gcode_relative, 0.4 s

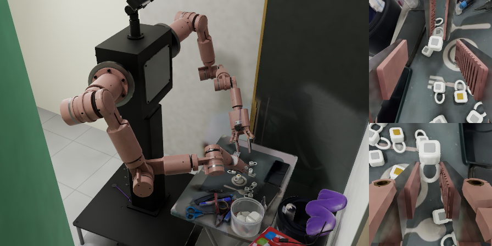R 479 14 74, 26 62 -74, 96 -11 25, 18. L 458 78 127, 39 -66 -65, -90 -13 -41, 45. Base. Camera 687 -1160 1124, -32 76 -57, 92 38 0

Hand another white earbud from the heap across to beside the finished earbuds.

T1 G91 G1 X-4.0 Y-11.2 Z-16.1 A-4.4 B7.1 C-13.4 S12.9
T2 G91 G1 X-1.8 Y4.5 Z5.9 A0.1 B-0.2 C0.0 S46.4
